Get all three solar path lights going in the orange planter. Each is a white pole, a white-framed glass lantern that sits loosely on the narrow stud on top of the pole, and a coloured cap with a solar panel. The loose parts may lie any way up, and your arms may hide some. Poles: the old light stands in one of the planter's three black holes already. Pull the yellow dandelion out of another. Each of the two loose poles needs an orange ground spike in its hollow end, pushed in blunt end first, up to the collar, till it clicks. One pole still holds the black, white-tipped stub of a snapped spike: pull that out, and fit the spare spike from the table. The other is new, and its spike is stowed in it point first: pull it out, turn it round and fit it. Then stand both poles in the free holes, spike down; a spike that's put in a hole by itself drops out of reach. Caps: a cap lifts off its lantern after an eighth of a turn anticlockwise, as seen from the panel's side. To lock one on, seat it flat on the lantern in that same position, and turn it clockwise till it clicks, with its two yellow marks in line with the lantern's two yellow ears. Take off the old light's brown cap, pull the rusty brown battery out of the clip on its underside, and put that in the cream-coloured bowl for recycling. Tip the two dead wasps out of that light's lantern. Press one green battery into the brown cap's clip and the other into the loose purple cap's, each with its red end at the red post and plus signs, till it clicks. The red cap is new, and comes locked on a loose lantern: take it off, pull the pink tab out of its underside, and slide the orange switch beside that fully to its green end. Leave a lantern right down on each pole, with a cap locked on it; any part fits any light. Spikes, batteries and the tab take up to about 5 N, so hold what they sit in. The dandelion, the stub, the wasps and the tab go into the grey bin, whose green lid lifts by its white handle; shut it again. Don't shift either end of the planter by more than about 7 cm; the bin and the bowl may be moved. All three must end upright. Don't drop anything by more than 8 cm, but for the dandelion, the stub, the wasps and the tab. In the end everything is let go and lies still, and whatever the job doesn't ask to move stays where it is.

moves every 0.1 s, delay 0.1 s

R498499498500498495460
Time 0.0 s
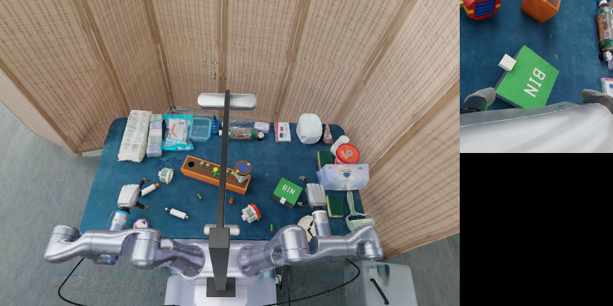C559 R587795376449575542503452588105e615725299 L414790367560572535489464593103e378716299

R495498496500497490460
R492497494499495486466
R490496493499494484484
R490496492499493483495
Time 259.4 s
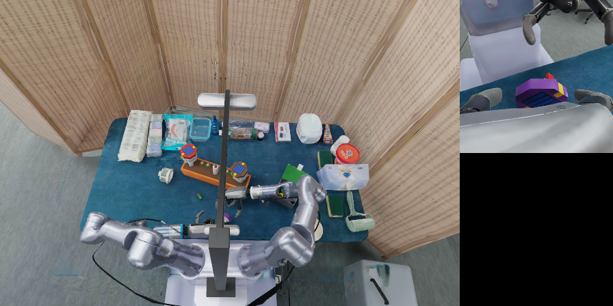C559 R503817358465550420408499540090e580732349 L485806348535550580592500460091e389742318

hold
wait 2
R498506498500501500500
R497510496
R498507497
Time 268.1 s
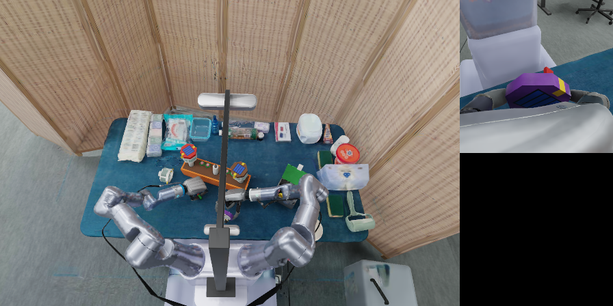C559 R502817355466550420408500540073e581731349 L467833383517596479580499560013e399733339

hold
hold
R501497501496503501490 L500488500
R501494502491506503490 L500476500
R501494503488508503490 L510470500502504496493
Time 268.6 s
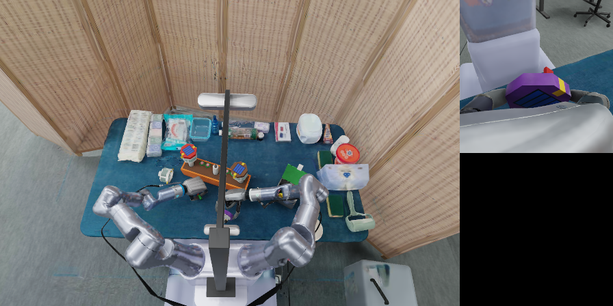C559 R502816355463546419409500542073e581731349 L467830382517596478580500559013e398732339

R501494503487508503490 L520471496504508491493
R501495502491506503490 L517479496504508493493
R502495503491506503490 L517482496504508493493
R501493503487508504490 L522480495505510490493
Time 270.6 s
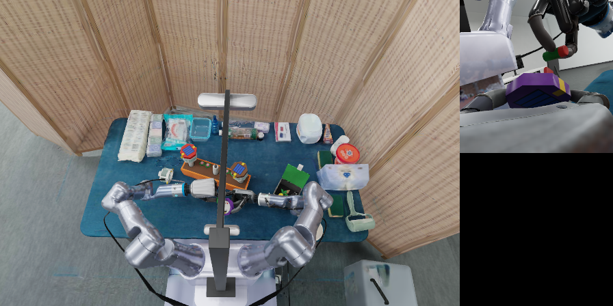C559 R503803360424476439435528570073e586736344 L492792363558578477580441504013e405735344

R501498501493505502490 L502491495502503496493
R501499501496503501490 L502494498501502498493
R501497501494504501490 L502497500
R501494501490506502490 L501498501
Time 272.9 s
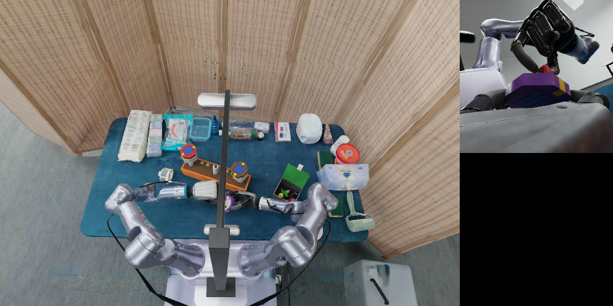C559 R503799361418457463445544571073e590735342 L495792361562575477577437502013e407738343

L506506500
L505506501
L504505501
L505505501
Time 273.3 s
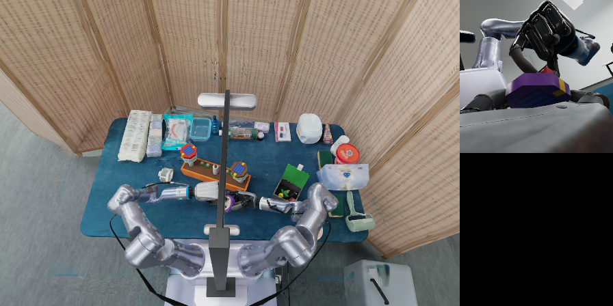C559 R503799361418457463445544571073e590735342 L497794361562575477577437502013e408740343

L504504501
L502502501
hold
hold
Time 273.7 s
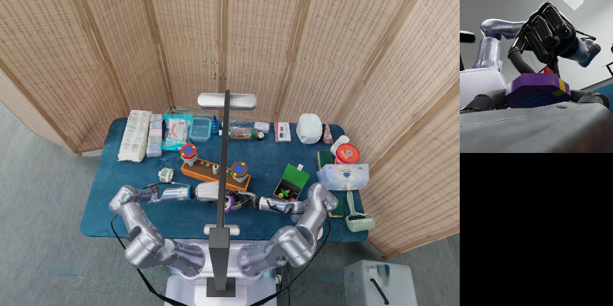C559 R503799361418457463445544571073e590735342 L498795361562575477577436502013e409741343

L500501501500499500540
L500501501500499500540
L500501500500500500540
L500500499500500500540
L500500499500500500540
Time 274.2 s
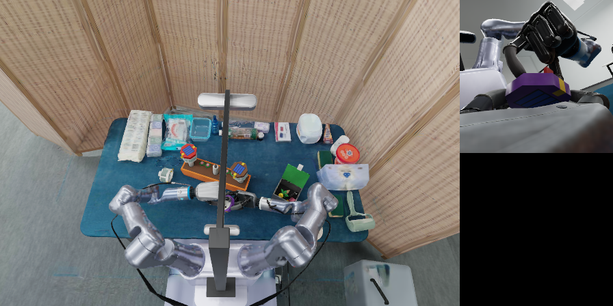C559 R503799361418456463445543571073e590735342 L498795361562575478577437502056e409741343

L500500499500500500527
L499501500500500500512
L499501500500500500505
hold
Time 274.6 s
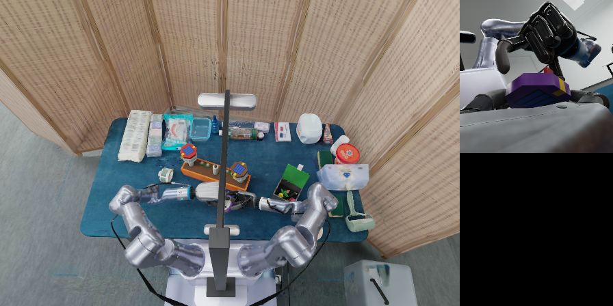C559 R503799361418456463445543571073e590735342 L498795361562575478577437502088e409741343

hold
hold
L494490502
L488479504
L477482512500495503500
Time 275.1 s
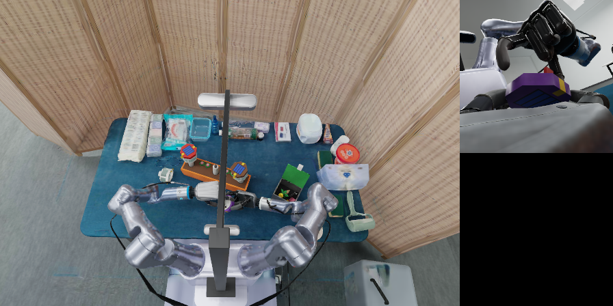C559 R503799361418456463445543571073e590735342 L498794361562575477577436502088e408740343

L471491517500492505500
L469496518499491506500
L470500518499490506500
L469505519500489507500
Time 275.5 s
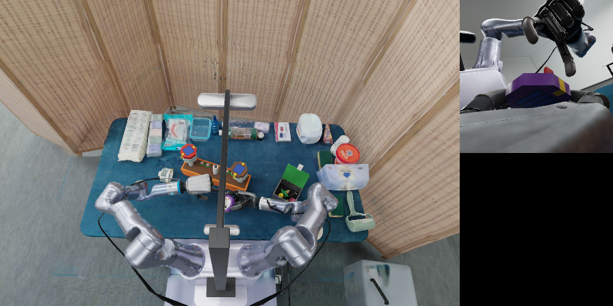C559 R503799361418456463445543571073e590735342 L486788368560579483580441510088e400730341

L468508519500489508500
L480505511499493505500
L480504511499493505500
L474505515499490506500
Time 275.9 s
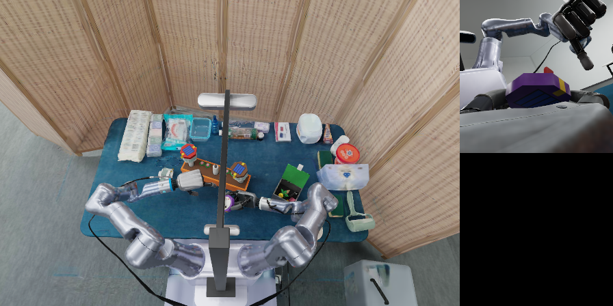C559 R503799361418456463445544571073e590735342 L476790374554583490583448521088e395725338

L468507520500488508500
L481505511500493505500
L481504511499493505500
L474506516499490507500
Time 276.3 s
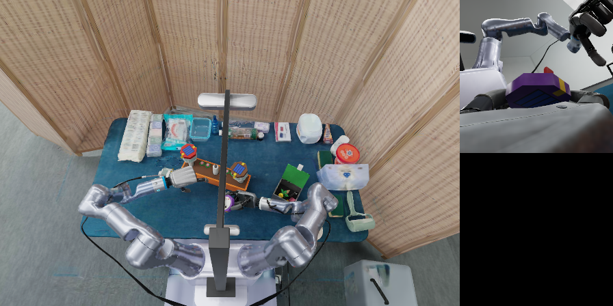C559 R503799361418456463445544571073e590735342 L467793380548588496584455532088e392721334

L470507519500488508500
L472508517500488508500
L471508518499487508500
L476507515499489507500
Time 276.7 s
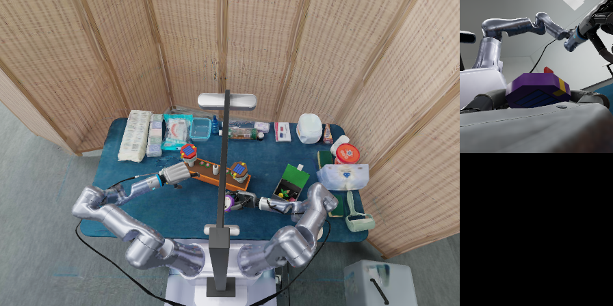C559 R503799361418456463445544571073e590735342 L457795386540592502582463543088e390718332

L477508514499488507500
L474511516499486509500
L480508511499490506500
L482508510499489506500
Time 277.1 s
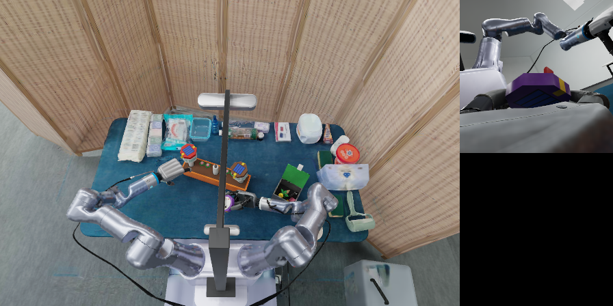C559 R503799361418456463445544571073e590735342 L445800394527596508576474559088e387715328

L477512515499485510500
L475514514498483510500
L478512513498484509500
L482512511498484508500e499508498
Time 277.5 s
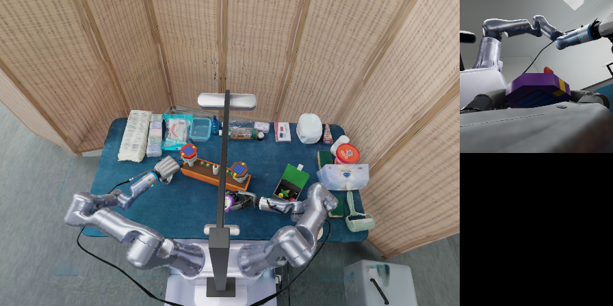C559 R503799361418456463445544571073e590735342 L435805400509599512565485574088e386715325

L486512509498485507500e503508505
L491512507498486506500
L493509507499486506500
L498505503499492503500
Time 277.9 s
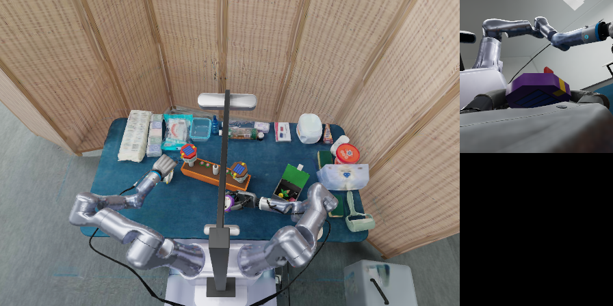C559 R503799361418456463445544571073e590735342 L427809405494599512549493587088e387718327

L499506501499493503500
L495507503499491506500
L499505501499494503500
L500503501500495503500
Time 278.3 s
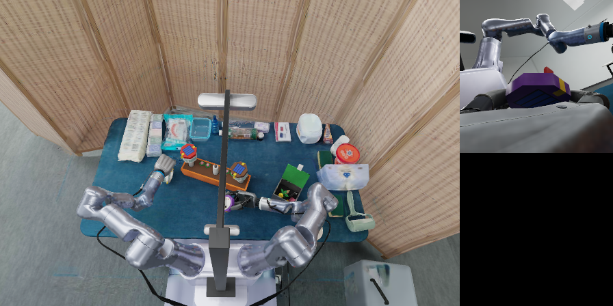C559 R503799361418456463445544571073e590735342 L425812406486599509538497592088e391720333

L496505502500494504500
L501504501499496502500
L498503501499496502500
L496503502500494504500
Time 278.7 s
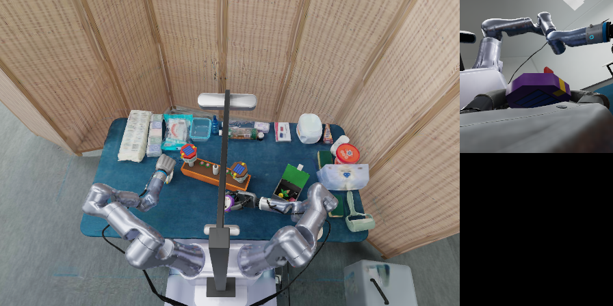C559 R503799361418456463445544571073e590735342 L424813407481598508532498595088e394722337

L497505502500494504500
L498505503500494504500
L498503502499496503500
hold
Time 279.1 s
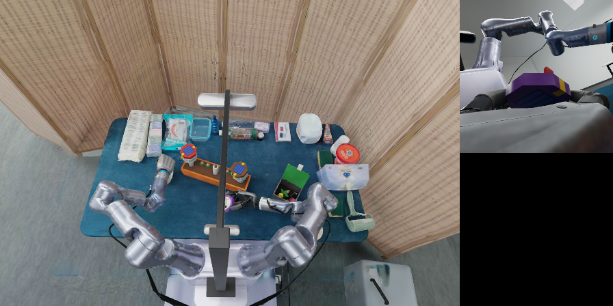C559 R503799361418456463445544571073e590735342 L423814408475597506524500597088e397725340

hold
hold
hold
L498505500
L497510500
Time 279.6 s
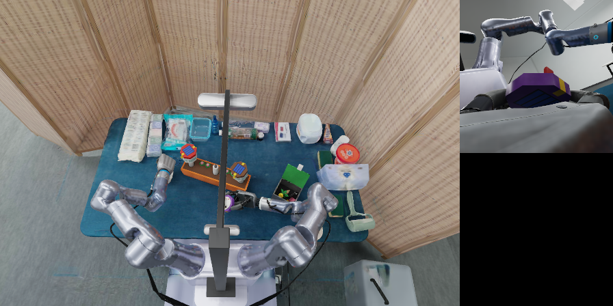C559 R503799361418456463445544571073e590735342 L423815408475597505523501597088e398725341

L497512498
L497511498
L498509499
L498508499
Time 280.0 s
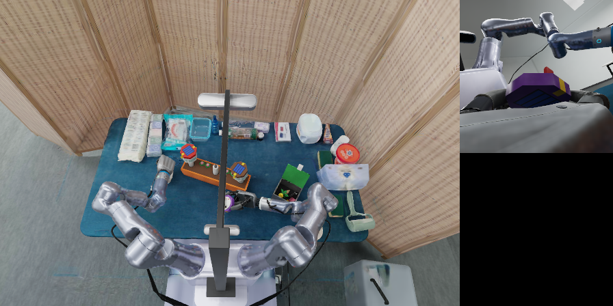C559 R503799361418456463445544571073e590735342 L422818409475597506523501597088e398728340

L499507498
L498507498
L498508499
L498508499
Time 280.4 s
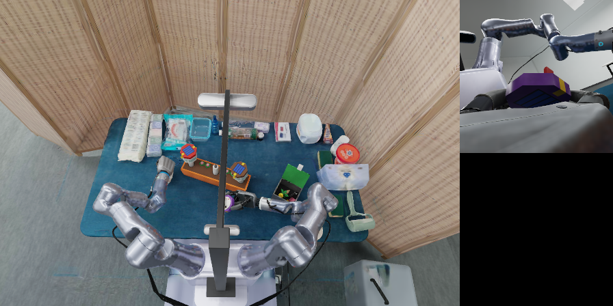C559 R503799361418456463445544571073e590735342 L421821409475597506523501597089e399730340

L499505498
L500503498
L500502499
hold
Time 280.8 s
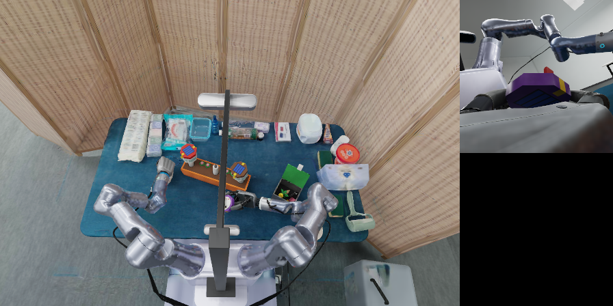C559 R503799361418456463445544571073e590735342 L421822409475597505523501597089e399731340

hold
hold
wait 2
L500500499501500500460
L500500499501500500460
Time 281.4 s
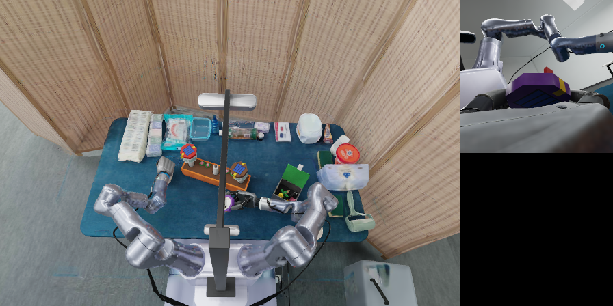C559 R503799361418456463445544571073e590735342 L421822409475597506523501597080e399731340

L500500499500500500460
L500500499500500500460
L500500500500500500460
L500500500500500500460
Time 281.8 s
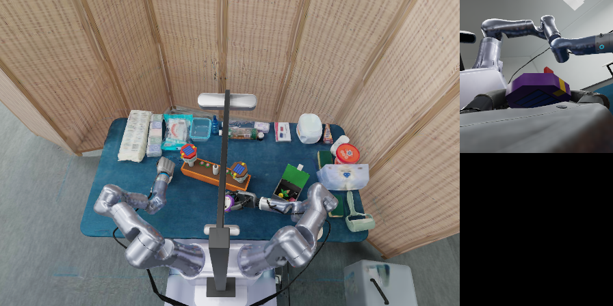C559 R503799361418456463445544571073e590735342 L421822409475597506523500597068e399731339

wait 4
R498499500495502502490
R497499499491504504490
R495498497487506505490
R494497498484507506490
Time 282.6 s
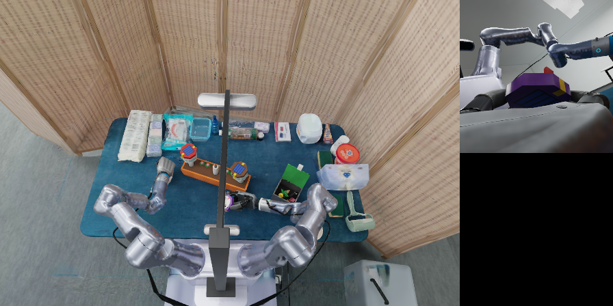C559 R503798362418452468446547570073e590736342 L421822409475597506523500597068e399731339

R494497498483507506490
R494498498483507506490
R494497498483507506490 L500489499
R494497498484506506490 L500477499
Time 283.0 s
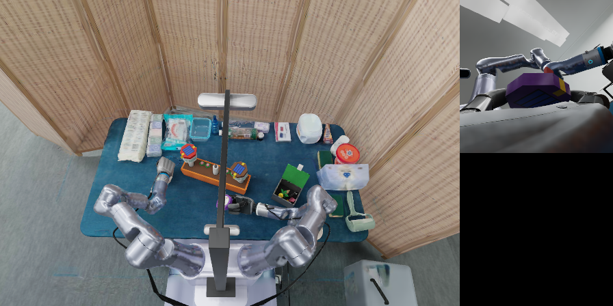C559 R500797361421439492448559562073e590738340 L421822408475597506523500597068e398731339

R494498498485506506490 L510474494501502494490
R494498498486506506490 L522478486502503489490
R496498498489504504490 L520486483501503490490
R496498499490504504490 L520489483501503489490
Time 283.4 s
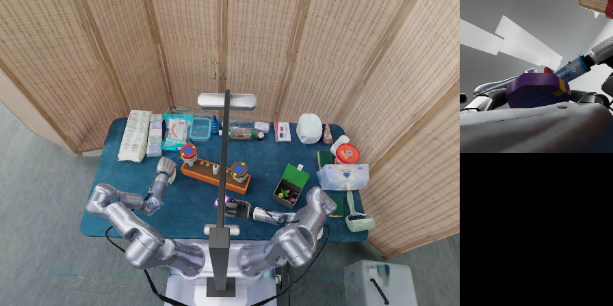C559 R498796361427433512448567553073e590740340 L426814404484599507526498597068e394725337

R496498500488505504490 L522490480502504488490
R496498498489505504490 L522493480501504489490
R495498499489505505490 L522493481501504488490
R495498500488505505490 L524491480501504487490
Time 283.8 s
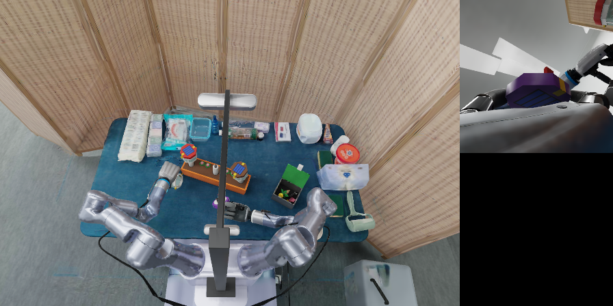C559 R497795361432432528447572546073e590740339 L436811396502600508530491595068e390725330

R495497499489504504490 L522492481501504489490
R496497499489504504490 L524492483500504489490
R496497499488504504490 L527493483500505488490
R497497499489504504490 L527493483500506489490
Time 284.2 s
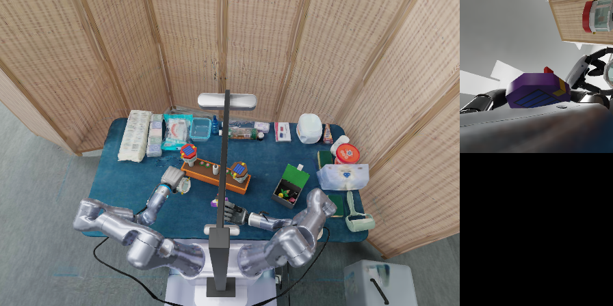C559 R495794361438435543446576536073e590741338 L446808388520598508533485593068e386727324

R497497499489504504490 L528494485498506490490e499501497
R498498499487504504490 L531494486497507490490e501500502
R498498499488502503490 L527494490499506492490
R500498499488501502490 L527494492498506492490
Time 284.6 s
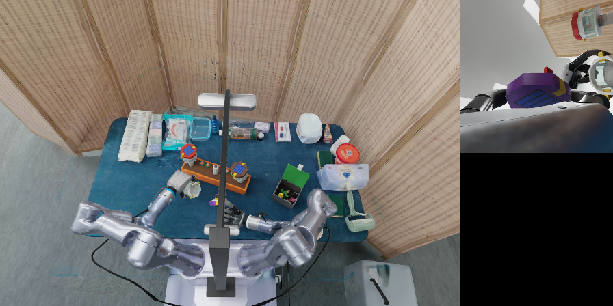C559 R494793360444440557443578526073e591740338 L457805382535594504539482590068e386728322

R501498498485501503490 L532494491497508491490
R500499497489500502490 L524494495499506494490
R501499496489498501490 L523495497498506495490
R503499495484498502490 L529494497497507493490
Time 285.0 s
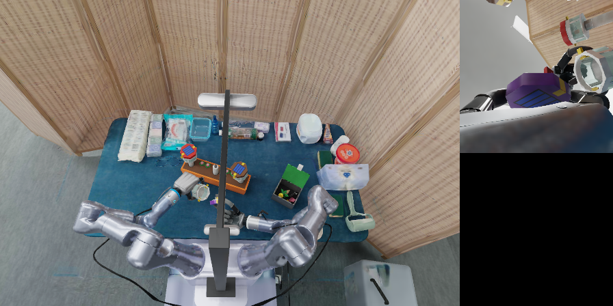C559 R494793360447449567441579514073e590737340 L467804379544590497544481588068e386729323

R503498494483497501490 L532492497497508493490
R504498494483496501490 L530493498497508493490
R504498494483496502490 L526494499498507494490
R504498494484496502490 L523495499498506495490
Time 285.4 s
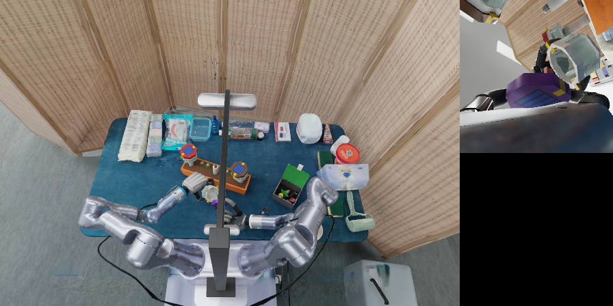C559 R496793359446470579438578488073e588728346 L480802377553584486551482584068e389729328

R504498495484496502490 L520495498498505496490
R505498496484496502490 L518495499499505496490
R505498496484495502490 L515496499499504497490
R505498496483495502490 L512497500500503498490e506500508
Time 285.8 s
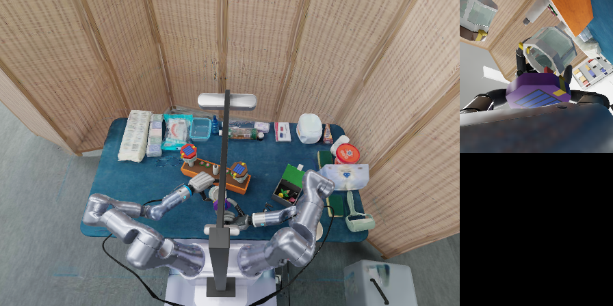C559 R498793357443490582437569465073e583721350 L488801375556580479556481581068e391730330

R505497496484496502490 L511497500500503498490
R505497495484496502490 L508498500500503498490
R505498495483496502490 L507498500
R504498495483496502490 L507497501500501499490
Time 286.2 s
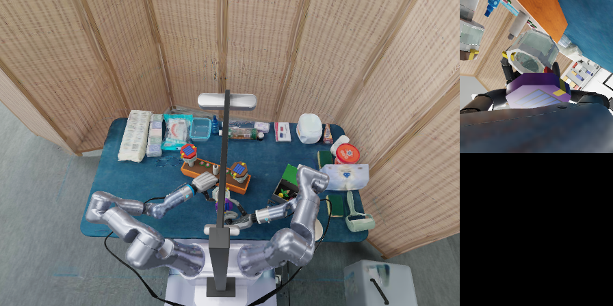C559 R500793355440508580437558448073e578717353 L491800375558578476558481579068e392731332

R504498495483496503490 L508496500499502498490
R504498495483496503490 L508497500500502498490
R505498495483496502490 L505498502
R505498495482496502490 L503498502
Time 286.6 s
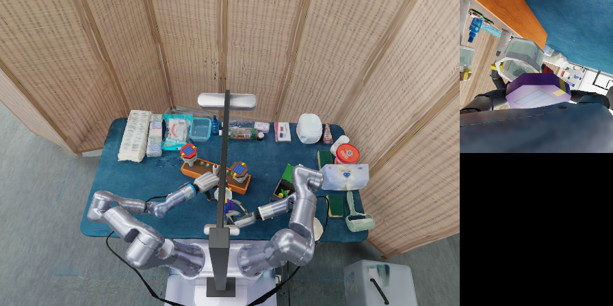C559 R503793354436529571439537430073e574718354 L494800374559577474560481578068e393731333

R504498496485496503490 L501498502
R503498496489497503490 L501498501
R501499497494498501490 L501498501
L501498501
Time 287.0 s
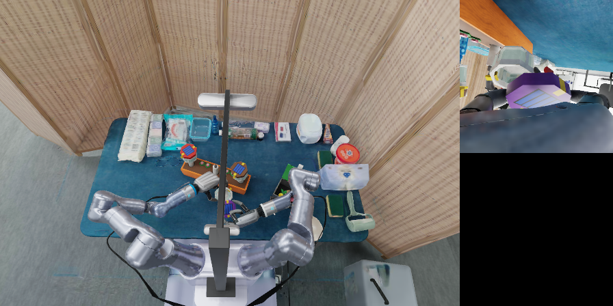C559 R504792353433541562441521422074e572721355 L494800374559577474560480578068e394732334

L501498501
L501498501
L501498501
L501498501
hold
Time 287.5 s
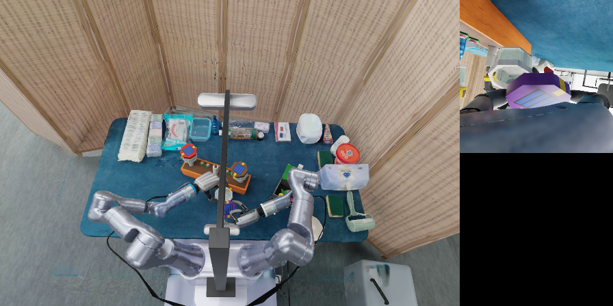C559 R504792352432541561441520422074e572721355 L494800375559577474560480578068e394732334

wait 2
R501497508
R502494517500501501490
R502492521
R501492520
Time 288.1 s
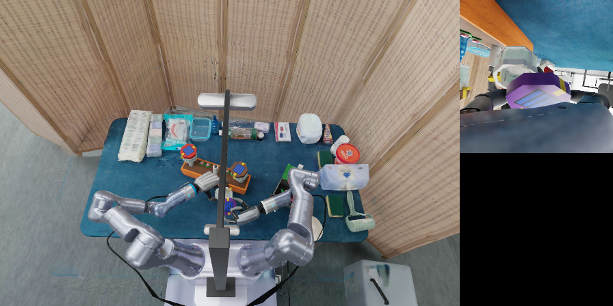C559 R505791356432541561441520421074e572721355 L494799375559577475560480578068e394732334

R501492517502501501490
R501493515
R500496509
R499497508
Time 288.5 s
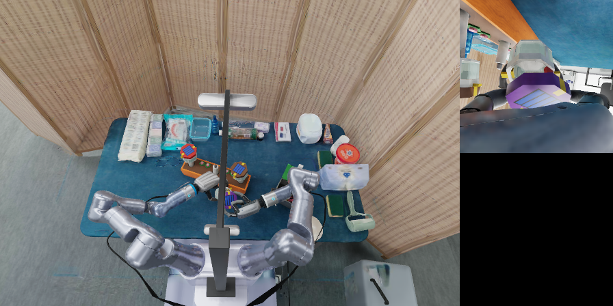C559 R505789362433540562441520422074e571721355 L494799375559577475560480578068e394732334

R500496508
R499499508
R497502506
R497504505
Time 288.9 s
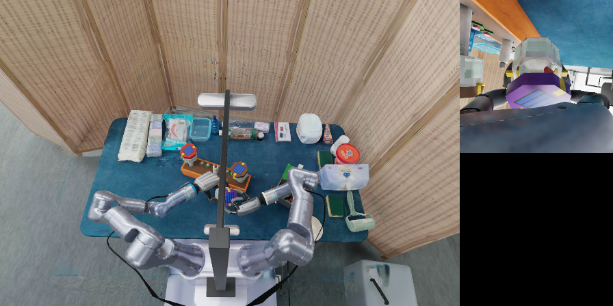C559 R505789365433540562441521422074e571721355 L494799375559577475560480578068e394732334

R497504504
R497504504
R497504504
R499502503
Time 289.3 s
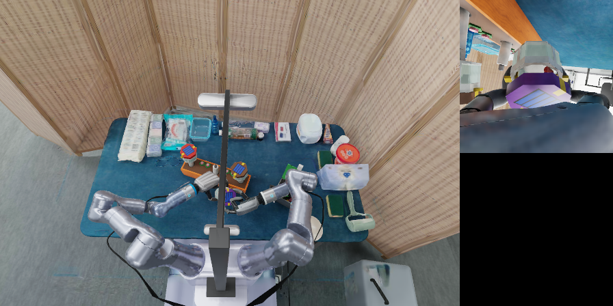C559 R504790366432540562441521422074e570723355 L494799375559577475560480578068e394732334

hold
hold
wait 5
R500500501502500502490
R500500502503499503490
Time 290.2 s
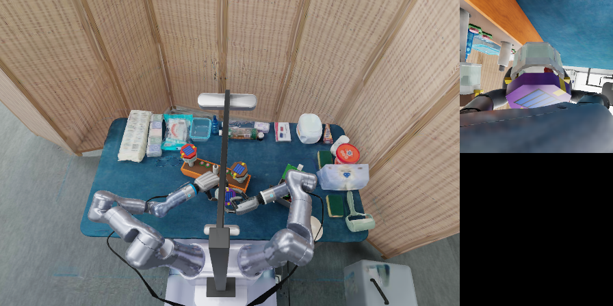C559 R504791366433540562440520422074e570724355 L494799375559577475560480578068e394732334

R499501501
R499501500
R499503501
R498505502
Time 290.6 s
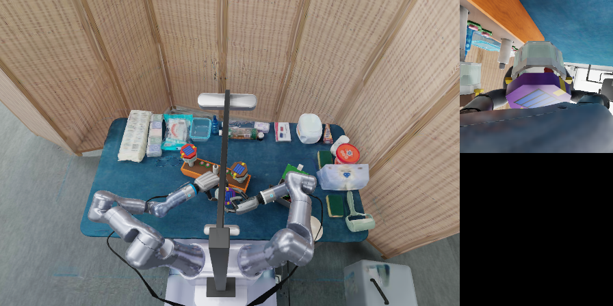C559 R504791367431536563440521422074e570727354 L494799375559577475560480578068e394732334

R497505503
R497505503
R498505503
R498505503
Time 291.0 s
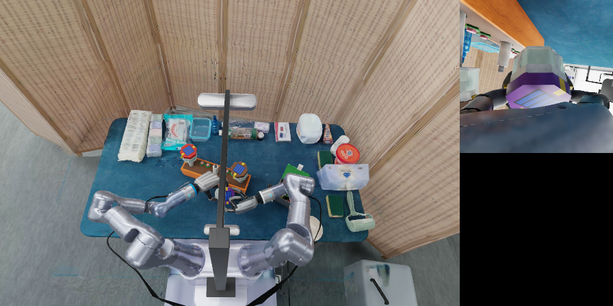C559 R503793368431536563441521422074e570730354 L494799375559577475560480578069e394732334

R498503502
R499502501
R500502501
R500502501
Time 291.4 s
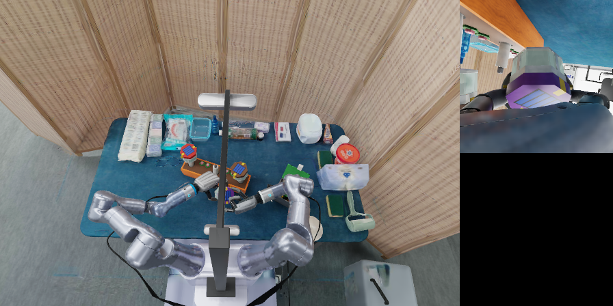C559 R502794369431536562441520422074e570732353 L494800375559577475560480578069e394732333

R500502501
R500502501
R500502501
R500502501
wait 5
R500501501497506503490 L500499500500498498490
R500502500495512506490 L500499499501496497490
R500503499493515508490 L500500499502496497490
R500503499492514508490 L500501499502495497490
R500502500493514508490 L500501500502495497490
